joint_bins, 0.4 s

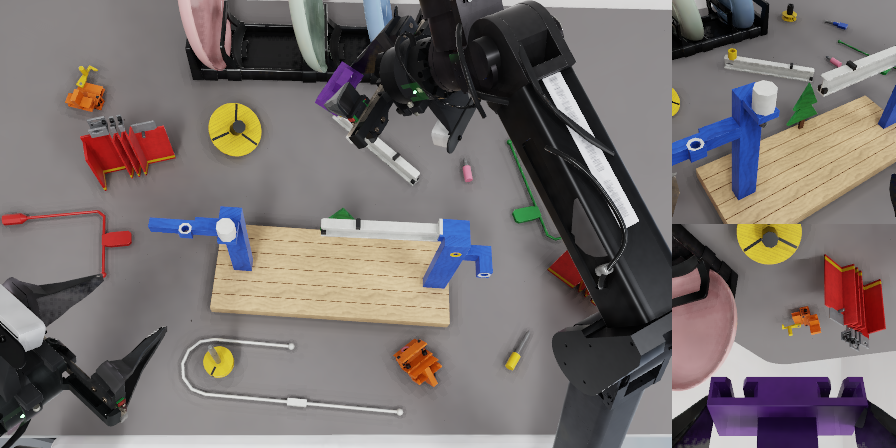R joints 25 111 129 -65 -23 152, 419 -25 301, 37 58 -73, -87 49 -5, 57. L joints -8 22 46 -48 31 7, 167 189 273, 70 -60 -38, -61 -78 11, 86. Camera -5 9 853, 42 -4 -91, 0 -100 4

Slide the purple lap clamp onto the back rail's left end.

142 122 97 133 128 111 46 128 128 128 128 128 128 255
